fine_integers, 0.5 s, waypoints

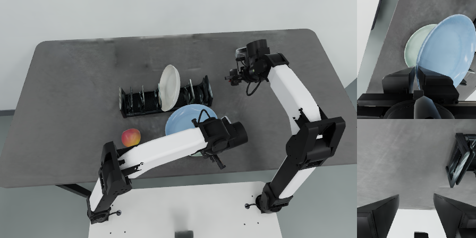R 445 -238 175, 49 6 -87, -12 99 0, 50. L 182 -72 157, 34 1 -94, 83 48 30, 5. Camera -87 28 859, 47 -2 -88, -4 -100 0
44521,-23798,17501,-1557,26240,399,4965,18204,-7248,15731,14485,24393,2608,524

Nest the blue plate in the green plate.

44521,-23808,17489,-1565,26243,387,4996,19518,-8558,10900,16164,23551,4478,0
